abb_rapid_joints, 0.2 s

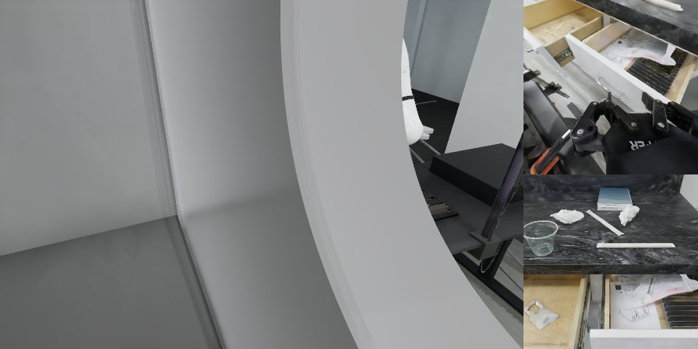R joints -18 17 -25 -154 88 128 10, 337 -153 -56, 54 46 -70, 68 -74 4, 70. Camera 842 876 685, -30 -82 -49, -94 35 0
MoveAbsJ [-18.5,17.2,-25.4,-154.3,88.3,128.4,9.9], vmax, fine, tool0;
g_MoveTo 70.0;

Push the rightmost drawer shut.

MoveAbsJ [-15.8,21.4,-20.3,-151.7,104.2,129.1,11.6], vmax, fine, tool0;
g_MoveTo 70.4;
